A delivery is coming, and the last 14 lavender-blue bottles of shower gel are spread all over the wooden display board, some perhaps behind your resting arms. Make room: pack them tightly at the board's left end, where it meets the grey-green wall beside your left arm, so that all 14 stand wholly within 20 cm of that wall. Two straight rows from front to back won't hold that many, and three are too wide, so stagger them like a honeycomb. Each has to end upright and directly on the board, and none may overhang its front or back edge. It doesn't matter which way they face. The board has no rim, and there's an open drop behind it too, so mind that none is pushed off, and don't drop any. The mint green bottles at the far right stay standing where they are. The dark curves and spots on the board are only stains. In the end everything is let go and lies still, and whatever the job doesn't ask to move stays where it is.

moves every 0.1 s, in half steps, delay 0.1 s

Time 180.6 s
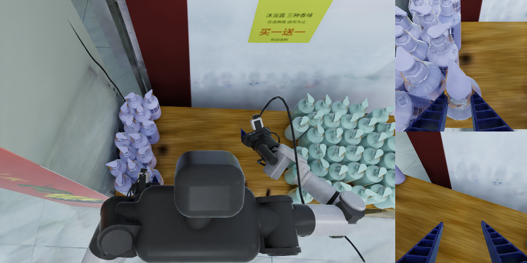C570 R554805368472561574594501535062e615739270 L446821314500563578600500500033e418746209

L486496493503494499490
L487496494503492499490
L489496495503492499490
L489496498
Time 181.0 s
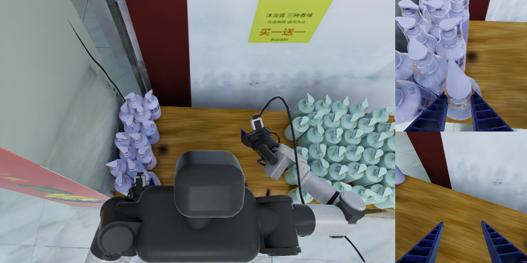C570 R554805368472561574594501535062e615739270 L443821312495562578600500506033e422744206

L489496498502496501490
L491496499502496501490
L491496499501494498490
L491494499
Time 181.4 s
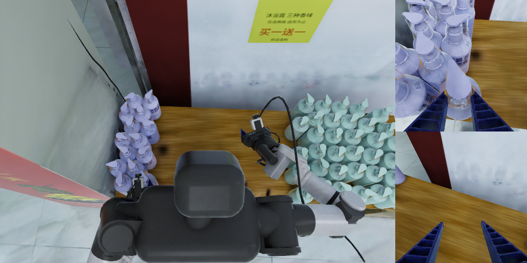C570 R554805368472561574594501535062e615739270 L441822311493563578600500509033e424743204

L496492502
L501492506
L502492508
L502492508
L503492507
L501492506
L501494506
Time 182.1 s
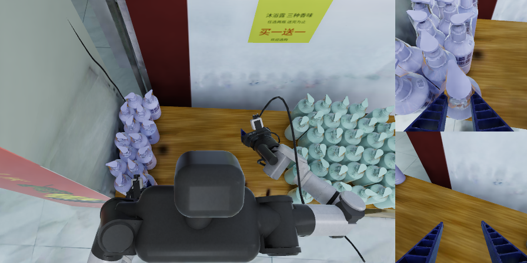C570 R554805368472561574594501535062e615739270 L440822310492563578600500510033e424742204

L501496503
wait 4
L488502496
L480504494
L478508490
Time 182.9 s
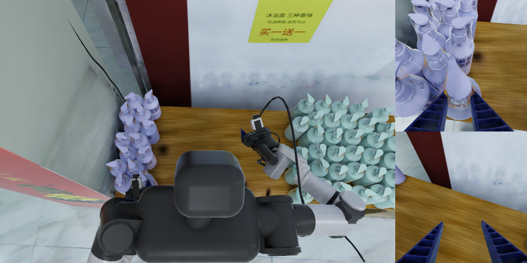C570 R554805368472561574594501535062e615739270 L439821311493562578600500510033e424742204

L485508490
L488506492
L487508494
L487508494
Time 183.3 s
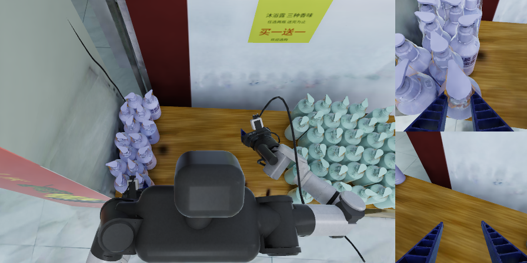C570 R554805368472561574594501535062e615739270 L436822309493562578600499510033e423740203

L487508494
L489510495
L492512494
L495508497
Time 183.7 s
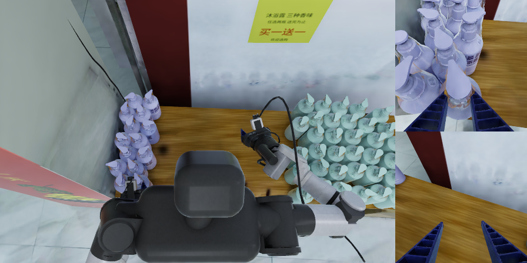C570 R554805368472561574594501535062e615739270 L434823309493562578600500510033e422740203

L499504497
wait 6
L498502499500500500522
L500500500500500500522
L500500500500500500518
